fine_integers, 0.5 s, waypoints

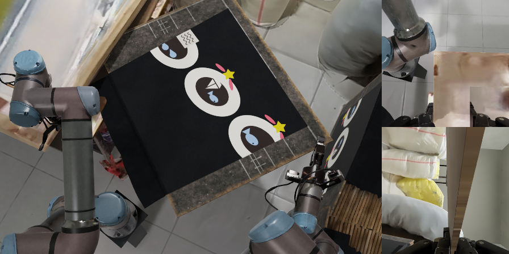R 625 -140 813, 93 35 -4, 1 9 100, 6. L 82 574 938, -19 -4 -98, -25 97 1, 48. Camera -40 -90 2234, 28 22 -93, 62 -79 0
62473,-14015,81280,9682,15280,13919,602,8201,57413,93843,3789,-29265,240,4811

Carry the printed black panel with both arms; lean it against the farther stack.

68446,-26363,81137,9858,15212,13742,0,6880,57123,81977,3957,-30513,136,2953
